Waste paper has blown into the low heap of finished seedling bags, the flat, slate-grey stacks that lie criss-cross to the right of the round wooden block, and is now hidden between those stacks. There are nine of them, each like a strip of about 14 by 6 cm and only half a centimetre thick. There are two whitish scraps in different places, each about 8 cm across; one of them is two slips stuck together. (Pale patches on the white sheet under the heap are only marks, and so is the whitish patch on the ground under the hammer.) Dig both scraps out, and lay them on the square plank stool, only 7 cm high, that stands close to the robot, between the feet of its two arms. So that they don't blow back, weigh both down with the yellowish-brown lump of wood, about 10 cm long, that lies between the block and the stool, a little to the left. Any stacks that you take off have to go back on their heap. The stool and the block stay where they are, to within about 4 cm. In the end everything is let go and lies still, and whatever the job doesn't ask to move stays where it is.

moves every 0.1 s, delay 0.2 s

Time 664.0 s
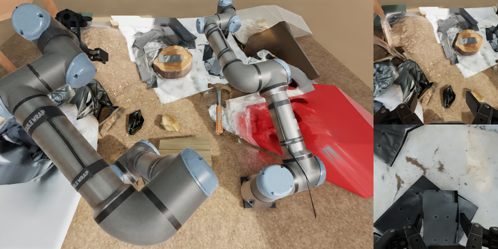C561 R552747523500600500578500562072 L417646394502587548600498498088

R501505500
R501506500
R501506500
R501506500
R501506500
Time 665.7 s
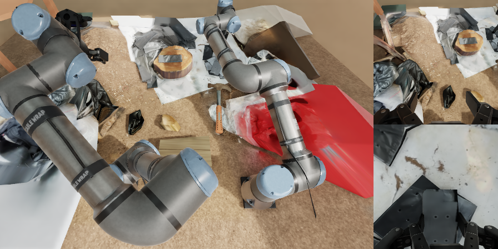C561 R552748522500600500578500562061 L417646394502587548600498498088

R500501500500500500480
R500501500500500500480
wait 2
R497492505503501501490
R494484510506502501490
R487475511507506502490
R481468510507509502490
R476472507505526502490
R472479504503542503490
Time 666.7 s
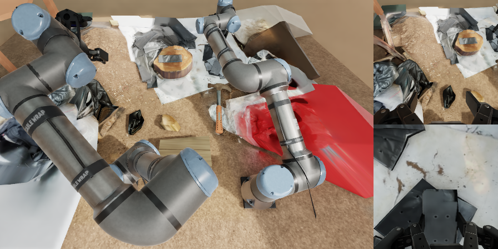C561 R550744524499600504580498560060 L417646394502587548600498498088

R469488502501557504490
R467494500500568504490
R470506500500559504490
R473517499499547503490
R481523499500530502490
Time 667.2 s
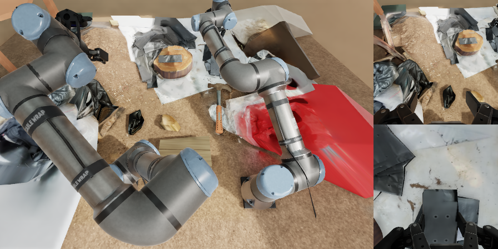C561 R541739525498600507599501513060 L417646394502587548600498498088

R487525500500517501490
R493521500500509500490
R497516500500504500490
R499510500
R500506500
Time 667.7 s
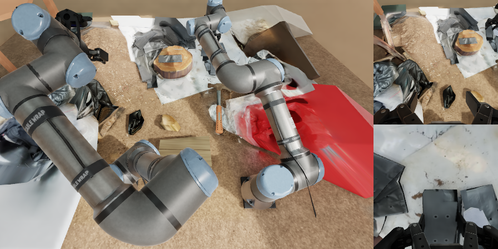C561 R537745525499600507599502488060 L417646394502587548600498498088

R500504500
R500502500
hold
hold
hold
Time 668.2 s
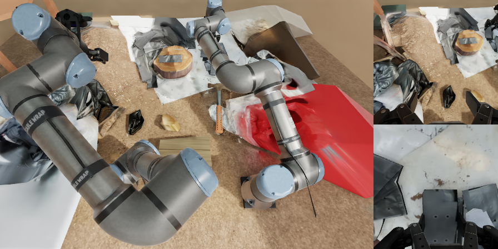C561 R537747525499600507599502487060 L417646394502587548600498498088

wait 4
R500499500500500500514
R500499500500500500513
R500499500500500500513
R500499500500500500513
R503491499500500500510
R505483498
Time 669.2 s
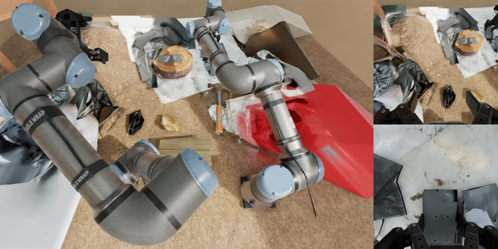C561 R537747525499600507599502487073 L417646394502587548600498498088

R517476494499493500460
R528469491499486499460
R544475486496468498460
R555482482494452497490
R557493481494452497472
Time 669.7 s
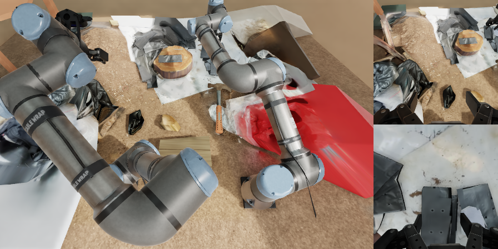C561 R541742523499600506600501495059 L417646394502587548600498498088

R556502482495457498488
R545509485497471499500
R535513489498482500500
R523510493499491500500
R514507496500495500500
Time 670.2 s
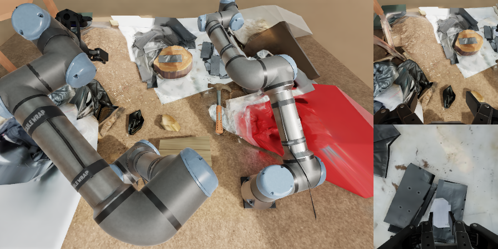C561 R556741518500600500593500536031 L417646394502587548600498498088

R508503498
R504500499
R503499500
R502498500
R502498501
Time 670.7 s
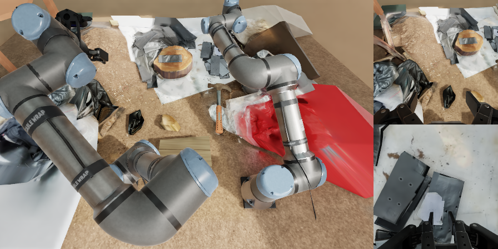C561 R559744517500600500592500540031 L417646394502587548600498498088

R501498501
hold
hold
hold
hold
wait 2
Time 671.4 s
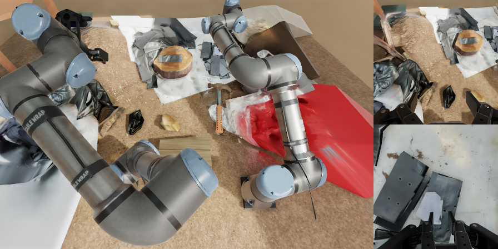C561 R559743518500600500591500540031 L417646394502587548600498498088

hold
R500502499
R500502499
R499503499
R499504500499501500500
R499504500
R498504501
R498504500
R499504500
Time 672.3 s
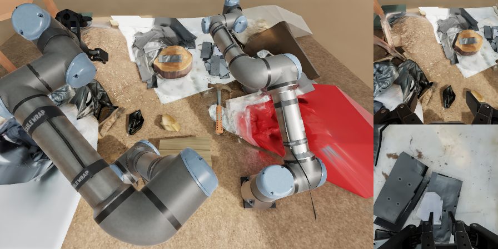C561 R559743518500600500592500540031 L417646394502587548600498498088

R499504500
R499504500
R499505500
R499505500
R499505500
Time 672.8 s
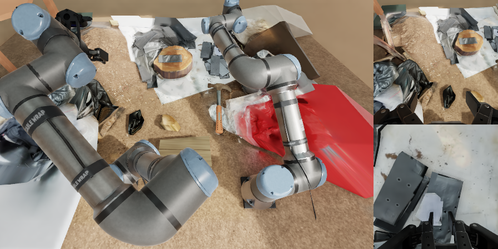C561 R559744518500600500592500539031 L417646394502587548600498498088

R499505500
R499505500
R499506500
R499506500
R499506500
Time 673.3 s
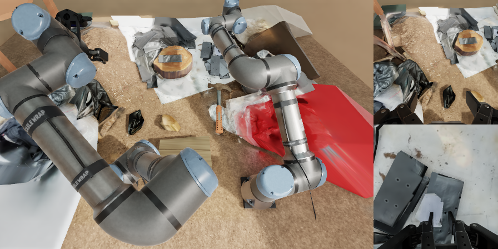C561 R559745518500600500592500539031 L417646394502587548600498498088

R499506500
R499506500
R500500500
hold
hold
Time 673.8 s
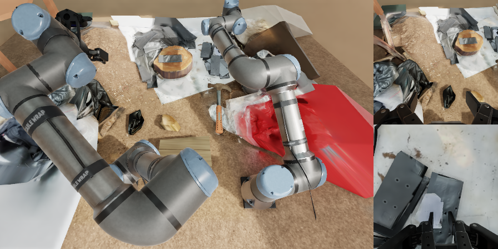C561 R559746518500600500592500539031 L417646394502587548600498498088

R500498499
hold
R500498500500500500470
R500499500500500500470
R500499500500500500470
hold
R500499501501500500483
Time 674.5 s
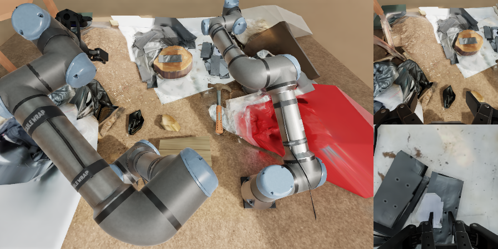C561 R559746518500600499592500539018 L417646394502587548600498498088

R500499500500500500491
R500499500500500500491
R500499500500500500491
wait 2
R499489497
R498480493
R493464480
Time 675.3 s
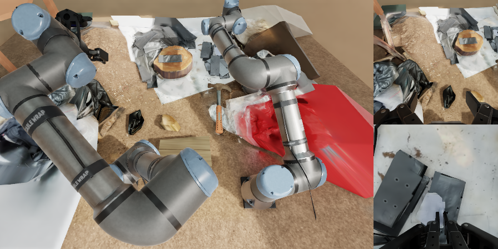C561 R559746517500600499592500539009 L417646394502587548600498498088

R489453467
R482454443500498500491
R476458424501497500491
R471469407501495500491
R469478395501494500491
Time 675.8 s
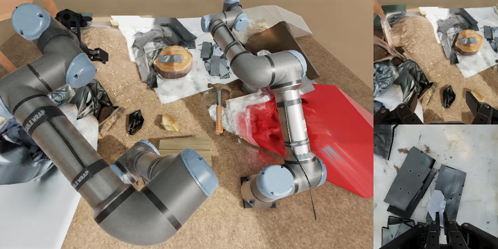C561 R556734508500600499592500540009 L417646394502587548600498498088

R468486388500494500491
R467490385500494500491
R467493383500494500491
R467494383500494500491
R466494383500494500491
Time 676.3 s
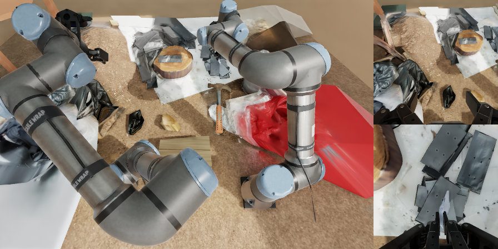C561 R547728476500600500589500545009 L417646394502587548600498498088

R466494384500494500491
R466494384500494500491
R467494384500494500491
R467494384500494500491
R467494384500494500491
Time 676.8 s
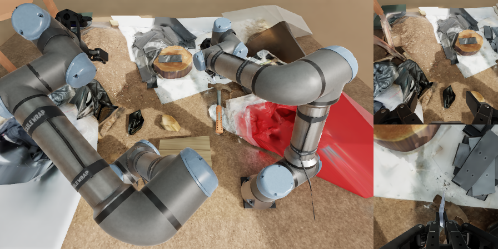C561 R537726441501600500586500551009 L417646394502587548600498498088

R467494384501494501491
R467494384501494501491
R467495384500494501491
R467495385500494500491
R467495385500494500491
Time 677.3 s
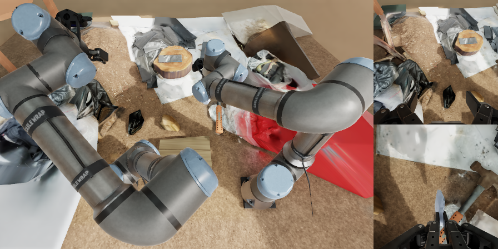C561 R527724406500600500583500556009 L417646394502587548600498498088

R467495385500494500491
R468495385500493500491
R468495385500492500491
R470501391500493500491
R472508397500495500491
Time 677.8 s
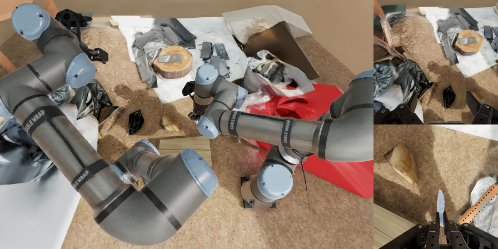C561 R517721371500600500579500562009 L417646394502587548600498498088

R477519413
R481527428
R486528447
R490527461
R494520475
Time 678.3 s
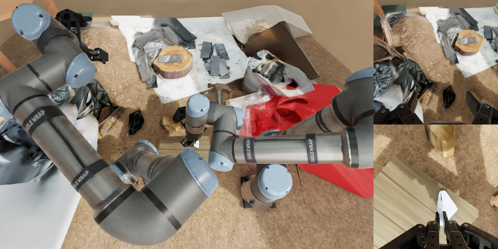C561 R509726344500600500576500565009 L417646394502587548600498498088

R496514486
R499509492
R499504496
R499503498
hold
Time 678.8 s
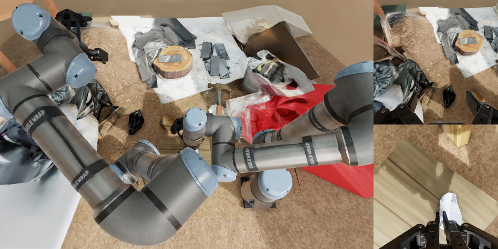C561 R508730338500600500576500565009 L417646394502587548600498498088

hold
hold
hold
hold
hold
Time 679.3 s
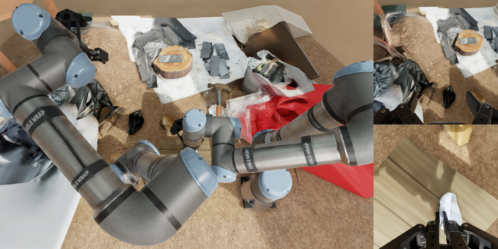C561 R508731338500600500576500565009 L417646394502587548600498498088

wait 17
R500499500500500500521
R500499500500500500521
R500499500500500500521
R500499500500500500521
R502493508500500500513
R505487516
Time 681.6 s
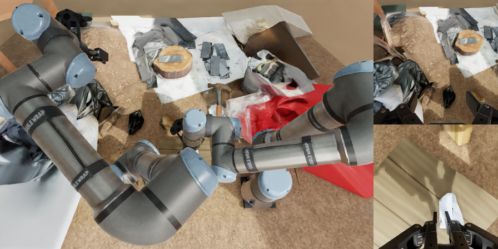C561 R508731338500600500576500565030 L417646394502587548600498498088

R510482535500500500540
R515480552500500500540
R521483572500507500539
R525487587500514500539
R528492597500518500525
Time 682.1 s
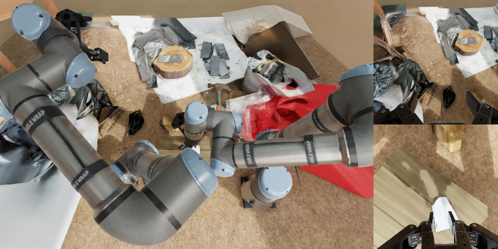C561 R510726347500600500576500565044 L417646394502587548600498498088

R530496603500520500510
R531498606500520500500
R531499608500519500500
R532500609500519500500
R532501609500519500500
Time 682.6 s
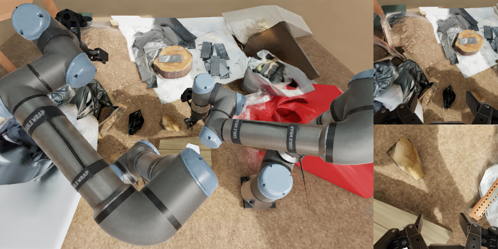C561 R518724377500600500587500549069 L417646394502587548600498498088

R532501609500519500500
R532502609500518500500
R533502609500518500500
R533502608500518500500
R533502608500518500500
